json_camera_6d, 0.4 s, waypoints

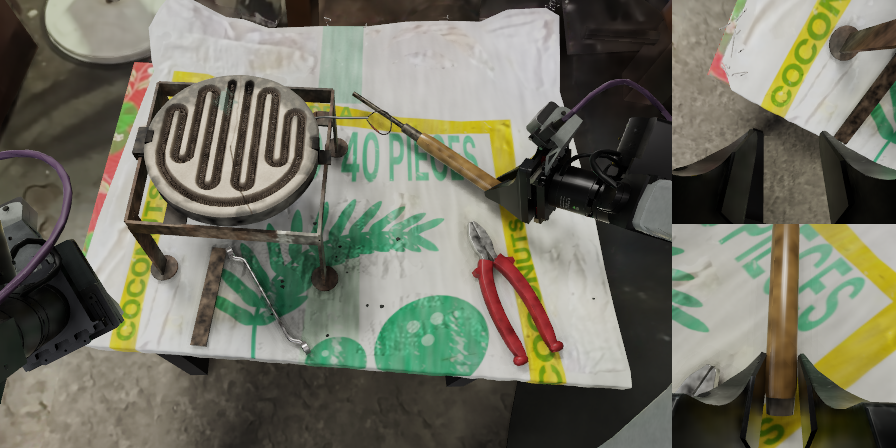R 243 -56 708, -70 -32 64, 65 -67 37, 24. L -284 108 546, -16 -8 98, 89 -45 10, 51. Camera 646, 2 -44 -90
{"right": {"position": [0.243, -0.056, 0.708], "rotation": [-0.305, -0.672, -0.674, 0.647, -0.666, 0.371], "gripper": 0.024}, "left": {"position": [-0.284, 0.108, 0.546], "rotation": [-0.434, -0.890, -0.143, 0.887, -0.450, 0.103], "gripper": 0.051}}

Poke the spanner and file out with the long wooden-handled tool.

{"right": {"position": [0.248, -0.051, 0.730], "rotation": [-0.316, -0.677, -0.665, 0.661, -0.660, 0.357], "gripper": 0.038}, "left": {"position": [-0.231, 0.090, 0.571], "rotation": [-0.128, -0.922, -0.365, 0.989, -0.146, 0.021], "gripper": 0.044}}
